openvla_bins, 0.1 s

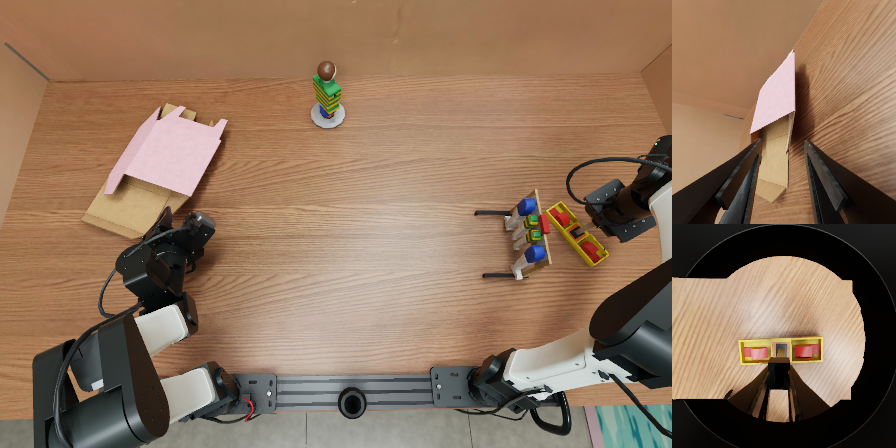R 530 -8 735, 26 20 94, 48 82 -31, 20. L -326 -13 750, -16 -76 63, 61 43 67, 46. Camera 784, 0 -35 -94

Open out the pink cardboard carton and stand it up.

128 128 128 128 128 128 34 126 129 128 128 128 129 126
